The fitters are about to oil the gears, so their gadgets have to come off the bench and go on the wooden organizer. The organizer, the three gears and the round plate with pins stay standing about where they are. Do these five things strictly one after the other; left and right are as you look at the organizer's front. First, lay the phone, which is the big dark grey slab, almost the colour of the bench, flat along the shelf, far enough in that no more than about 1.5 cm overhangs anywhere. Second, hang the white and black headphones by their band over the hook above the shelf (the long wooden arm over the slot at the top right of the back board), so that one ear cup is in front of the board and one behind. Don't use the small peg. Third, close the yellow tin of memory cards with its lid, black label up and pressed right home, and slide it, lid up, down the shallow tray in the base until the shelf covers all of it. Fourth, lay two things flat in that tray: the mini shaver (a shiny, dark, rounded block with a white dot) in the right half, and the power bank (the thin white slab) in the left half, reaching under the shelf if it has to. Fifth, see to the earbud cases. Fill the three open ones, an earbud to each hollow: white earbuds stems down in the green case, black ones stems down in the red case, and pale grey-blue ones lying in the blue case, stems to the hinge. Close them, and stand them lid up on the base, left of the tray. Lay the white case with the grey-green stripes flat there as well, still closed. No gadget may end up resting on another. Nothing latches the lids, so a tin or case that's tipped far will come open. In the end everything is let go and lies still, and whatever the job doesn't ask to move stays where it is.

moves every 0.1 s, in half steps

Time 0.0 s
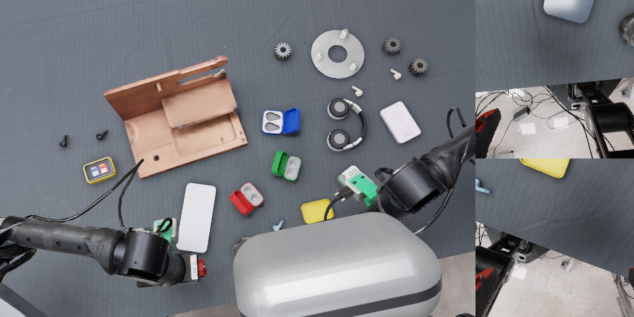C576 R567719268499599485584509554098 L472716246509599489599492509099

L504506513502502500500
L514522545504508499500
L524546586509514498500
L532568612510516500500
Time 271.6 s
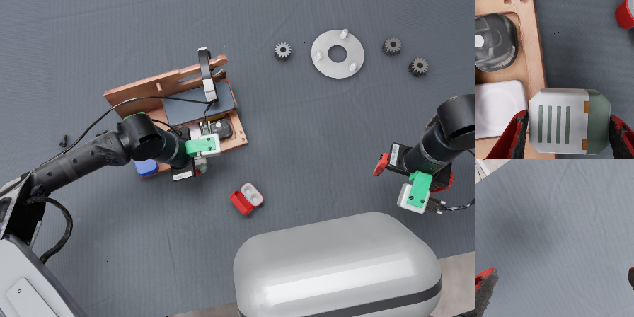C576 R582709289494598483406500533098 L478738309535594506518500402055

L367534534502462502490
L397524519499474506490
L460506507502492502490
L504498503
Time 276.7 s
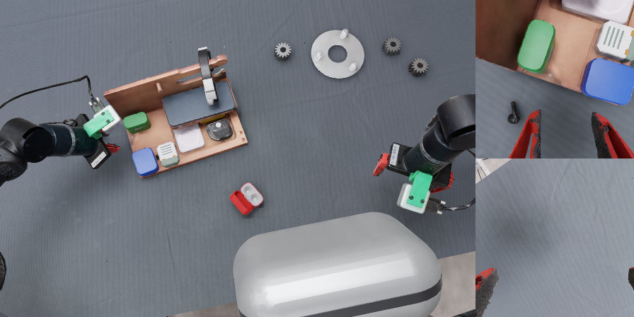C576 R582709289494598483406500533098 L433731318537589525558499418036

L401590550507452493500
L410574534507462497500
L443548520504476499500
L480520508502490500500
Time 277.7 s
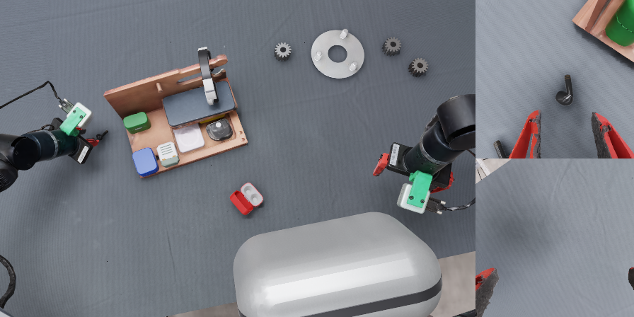C576 R582709289494598483406500533098 L415746326530587539578501438036

hold
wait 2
L502508502
L504514503500502500500
L506518503
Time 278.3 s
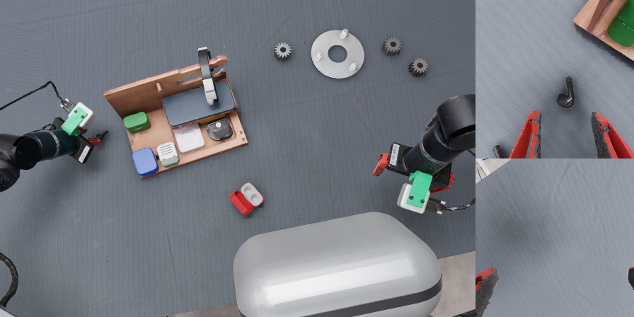C576 R582709289494598483406500533098 L415748326530587539578501437036

L505516505
L505516505498502498500
L505516505
L506518503
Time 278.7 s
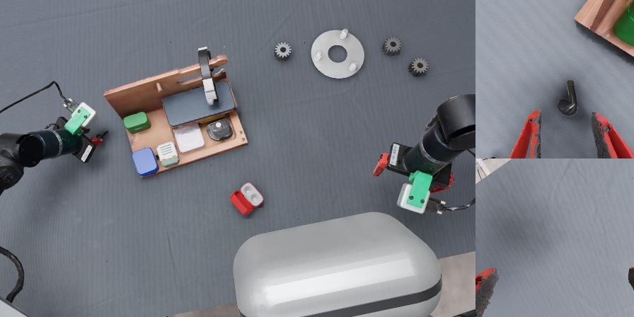C576 R582709289494598483406500533098 L416750327531587539577501436036

L506516503
L506516503
L506518503
L506518503
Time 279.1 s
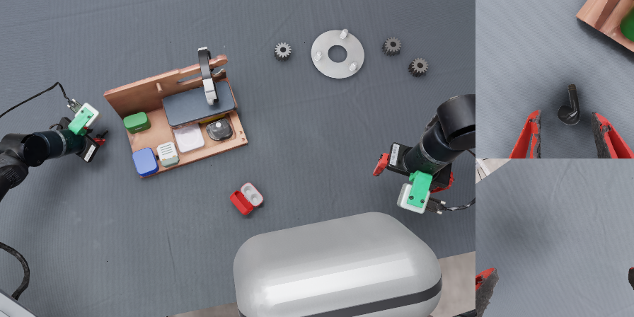C576 R582709289494598483406500533098 L417754328531587539577501436036

L506518503
L504510503
L504504499
hold
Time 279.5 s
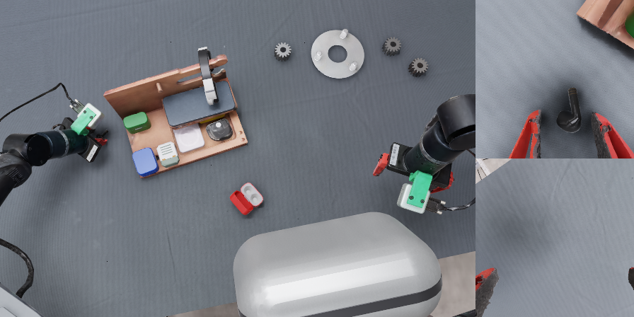C576 R582709289494598483406500533098 L417755329531587538577501436036

hold
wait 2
L498500500500500500465
L498500500500500500465
L500500500500500500480
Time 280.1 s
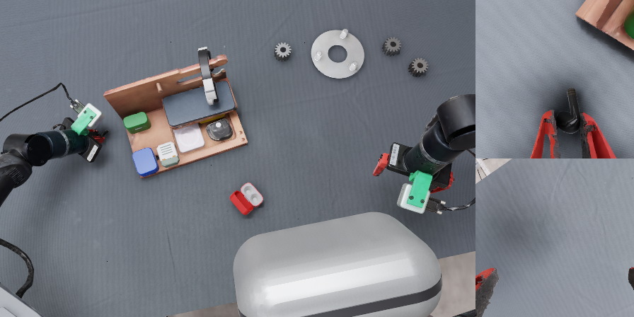C576 R582709289494598483406500533098 L417755329531587538577501436017

L500500500500500500484
L500500500500500500484
L500500500500500500484
L498480500
L498458500
L514432492
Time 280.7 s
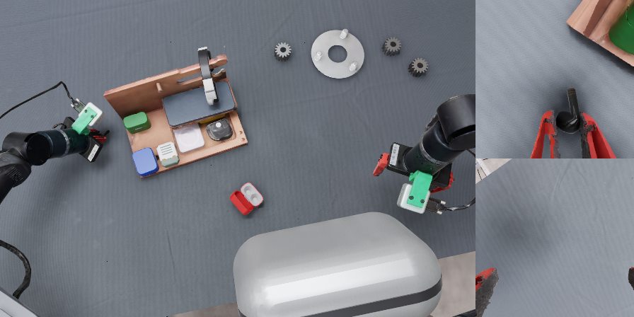C576 R582709289494598483406500533098 L419753328533587537577499436017

L529416489
L546410482
L551408479
L527442487510520512490
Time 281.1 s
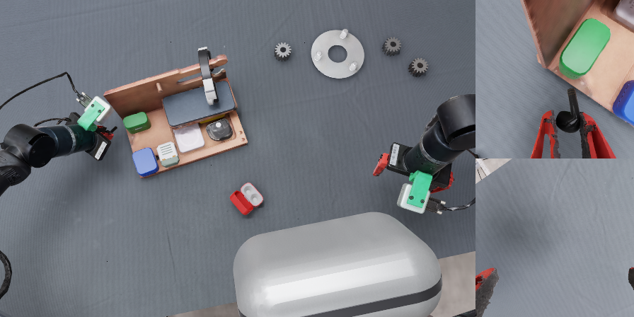C576 R582709289494598483406500533098 L429735325532587538575501434017

L503478496517538519490
L490498498519554526490
L494500499525568531490
L496500499526570534490
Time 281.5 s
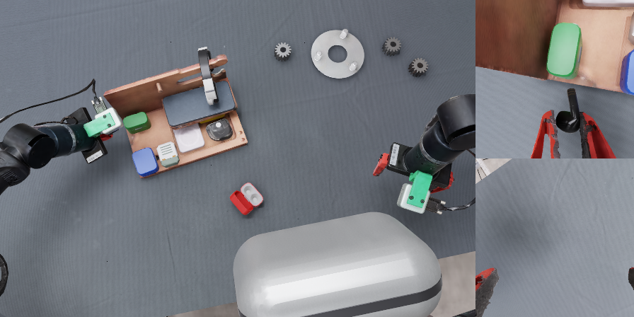C576 R582709289494598483406500533098 L429733325532587539537526411017

L496500499526570534490
L496500499526572534490
L496500499526572534490
L496500499521556526490
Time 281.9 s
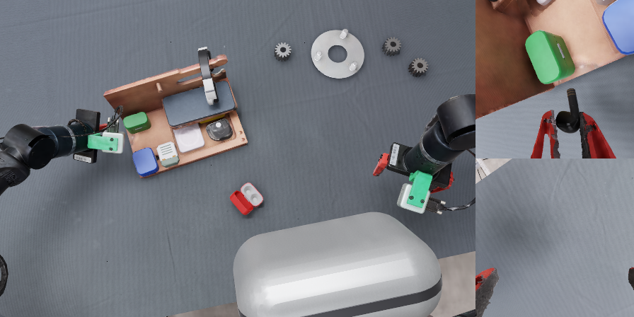C576 R582709289494598483406500533098 L429733325531587539480546413017

L496500497515542519490
L496500497508522512490
L496500499
L496500499
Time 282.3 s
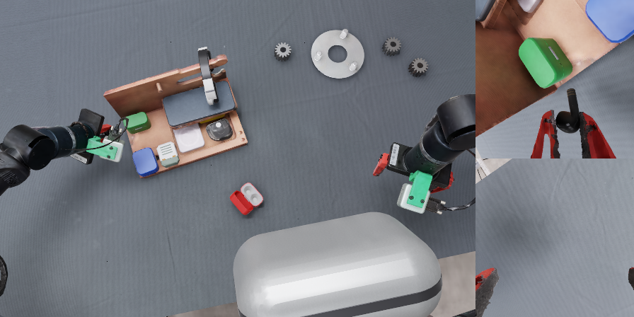C576 R582709289494598483406500533098 L430733325531587539465548420017

L496500499
L496500499
L496500499
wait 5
L508502500502506502490
L532506494505522507490
